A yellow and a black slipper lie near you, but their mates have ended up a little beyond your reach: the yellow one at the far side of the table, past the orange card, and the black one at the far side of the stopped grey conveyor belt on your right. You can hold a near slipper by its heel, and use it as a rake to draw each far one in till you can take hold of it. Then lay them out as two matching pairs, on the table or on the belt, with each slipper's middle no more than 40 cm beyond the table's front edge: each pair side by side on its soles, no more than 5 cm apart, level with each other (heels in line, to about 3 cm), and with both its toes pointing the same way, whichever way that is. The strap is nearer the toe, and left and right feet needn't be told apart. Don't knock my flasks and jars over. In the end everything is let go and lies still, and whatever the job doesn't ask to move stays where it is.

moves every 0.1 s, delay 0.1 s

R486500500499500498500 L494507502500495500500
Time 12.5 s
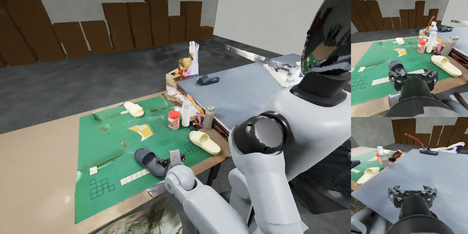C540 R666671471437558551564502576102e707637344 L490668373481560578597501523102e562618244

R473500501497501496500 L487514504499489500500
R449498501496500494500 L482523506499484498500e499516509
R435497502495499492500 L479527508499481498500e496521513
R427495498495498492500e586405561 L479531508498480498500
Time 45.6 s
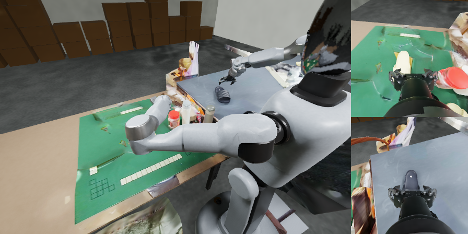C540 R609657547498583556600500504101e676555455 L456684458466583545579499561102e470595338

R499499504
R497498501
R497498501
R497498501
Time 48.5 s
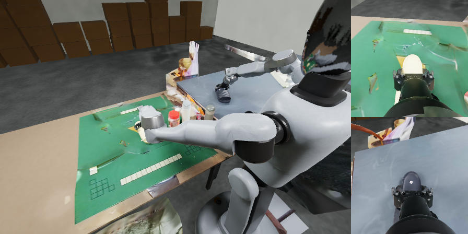C540 R609681565498583556600500504085e660575461 L430707467466583544580501560082e478603356

R498460492 L512461500
R497478494 L511478502
R498491499e507500499 L505492503
Re504504500 L503500501
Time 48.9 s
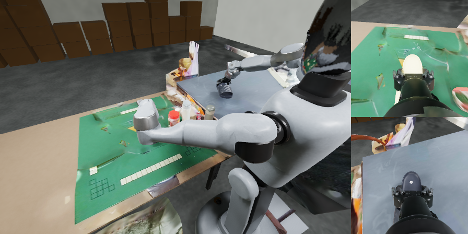C540 R608669563498583556600500504085e666568460 L432695466467583545580500559082e474597350

hold
hold
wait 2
R500500494500495500490 L509497496500506500490
R500500488500491500490 L519495492500511500490
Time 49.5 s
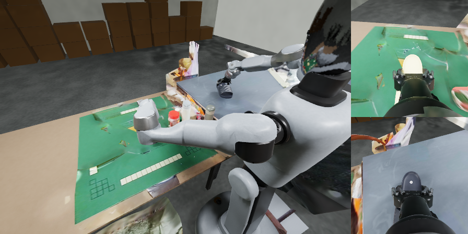C540 R608669563497583556600500506085e668569460 L433695466468583545582500558082e473597349

R501501479499486500490 L532493484500519500490
R501501473499482500490 L546491482500526500490
R502502470500481500490 L549492478500528499490
R502502469500481500490 L552492480500529499490
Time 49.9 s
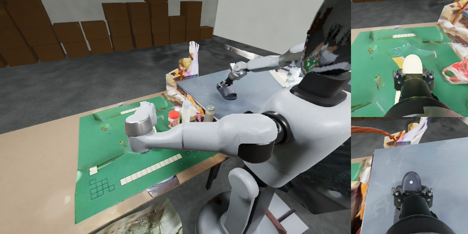C540 R608669555485583554596500527085e677566457 L446692459482583553595500532082e469592337

R502503468499481500490 L549493478500528500490
R502502469499481500490 L549494478500527500490e496482482
R502502470499481500490e518488489 L548496478500527499490e497484486
R502502470499481500490e515487490 L547496478500528500490
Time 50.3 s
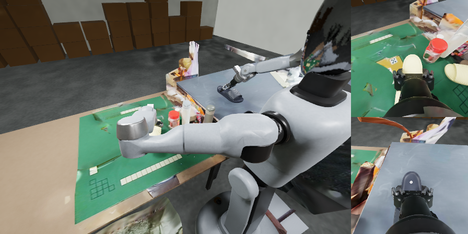C540 R608670542470583547584500554085e688564452 L466690450505583556600500491082e467585327

R503501471500481500490 L545498477500527500490
R503501471500481500490 L546498477500527500490
R503502470500481500490 L546499477500527500490
R502501471500481500490 L546499477499527500490
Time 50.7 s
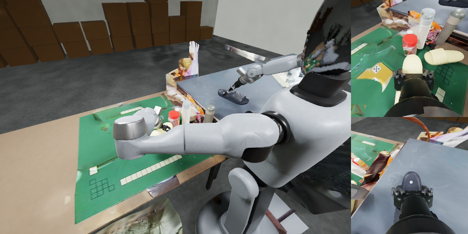C540 R609670530458583537565499576085e694560448 L485689440527583549588500452082e467582324

R502502471499482500490 L545500477499527500490
R502501471499482500490 L546499478500527500490e500504504
R502501471500481500490 L546501477500527500490e501506506
R502501471500481501490 L547501478500527499490
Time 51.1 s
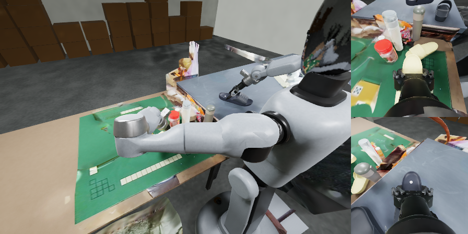C540 R609671518449583523541500591085e698559445 L503689430543583534562500421082e467581326

R503501471499481500490 L547503478500528499490
R504502472499481500490e500495499 L546505477500528500490
R502501473500481500490 L545508476500527500490
R503502473500481499490 L546508476500528500490e504511522
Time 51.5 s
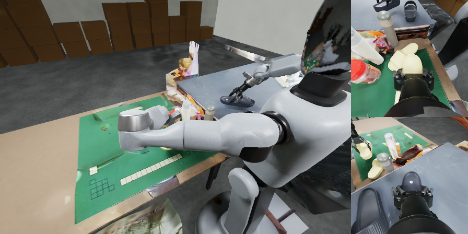C540 R609671505444583507512500599085e699558444 L522691420554583515526500403082e468582333

R502501472500481500490 L545511475499528500490e505515525
R503501472500481500490 L547511477500527499490
R503502474500483500490 L543512479500525500490
R502501476500484500490 L539512479499524500490
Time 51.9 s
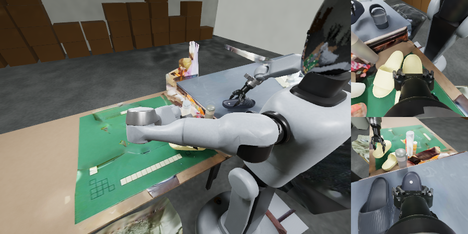C540 R610672494444583491484500599085e698557444 L540695410555583493486501401082e470586343

R502501482499489499490 L527510484499517500490
R501501489499493499490 L516506490500510500490e505509511
R500501495500496500490 L506504494500504500490e502507502
R501501498 L505500498
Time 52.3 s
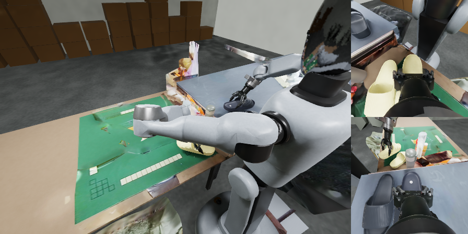C540 R610672488446583483470500595085e697556445 L549699404552583481466500406082e473589351

R502501499
hold
hold
hold
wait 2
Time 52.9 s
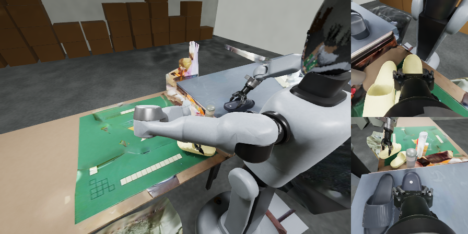C540 R610672487447583483470500595085e697557445 L550699404552583480465500406082e473590351

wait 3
R500518500 L492517501500502500490
R500535500 L484535503500503500490
R501533499 L486535500
R499520500 L492525499
R497508502500500500518 L498511500500500500522
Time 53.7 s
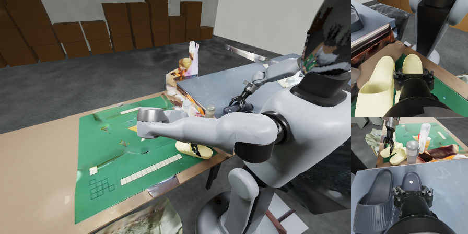C540 R611683487447583482469501595085e694560448 L547709405552583479462501407082e475594354

R497503502500500500518 L498505498499500501522e501507498
R498501501500500500515 L498503498499500501518e500505497
R498500501500500500505 L499502498500500500506
R498500501 L497502498
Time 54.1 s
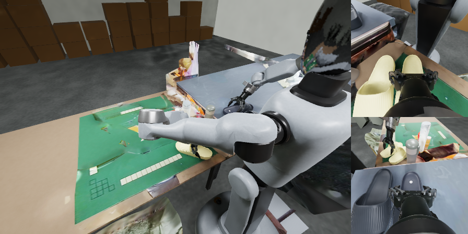C540 R611684487447583482469501595101e693561449 L547710405552583479462500407102e475596354

L498502498
L498502498
L498502498
L498502498
L498502498
L498502498
L499502499
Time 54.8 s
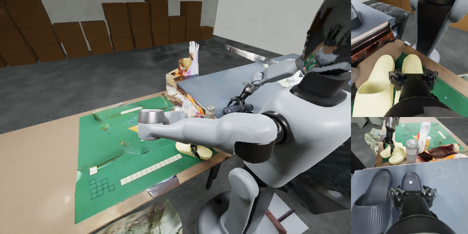C540 R610684487447583482469501595101e693561449 L546710405552583479462500407102e475596354

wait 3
R504482501 L496483501
R508464502 L493465502
R511448505 L489447507
R513442504 L489440507
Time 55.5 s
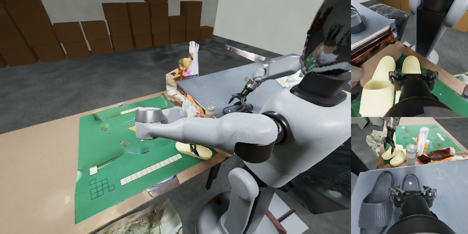C540 R612674488447583482469501595101e696558446 L544701405552583479462500407102e473592351

R510451505 L491451506e493484486
R508465503e518497484 L494465504e496490490
R506484500e512502491 L499483500
R500493500 L499494502
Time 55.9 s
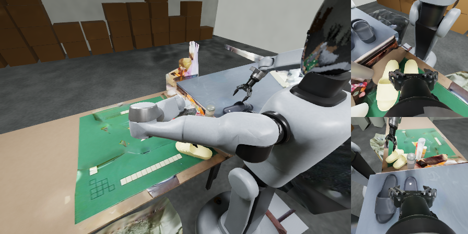C540 R616657489447583482469501595101e703553439 L540684407552583479462500407102e471585347

L501499499
hold
hold
hold
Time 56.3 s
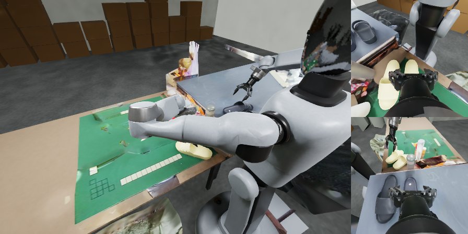C540 R616656489447583482469501595101e704554439 L540683407552583479462500407102e471585346

hold
hold
hold
hold
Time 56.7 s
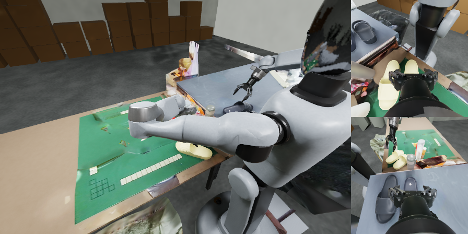C540 R616656489447583482469501595101e705554438 L540683407552583479462500407102e471585346

hold
hold
hold
hold
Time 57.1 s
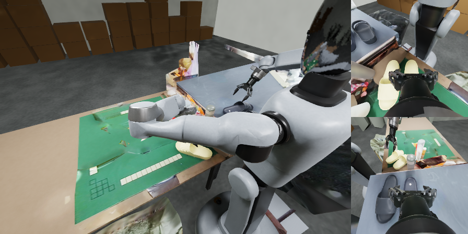C540 R616656489447583482469501595101e705554438 L540683407552583479462500407102e471585346

hold
hold
hold
hold
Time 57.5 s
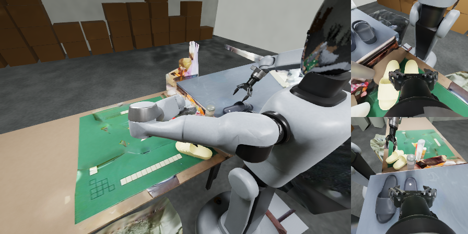C540 R616656489447583482469501595101e705554438 L540683407552583479462500407102e471585346

done
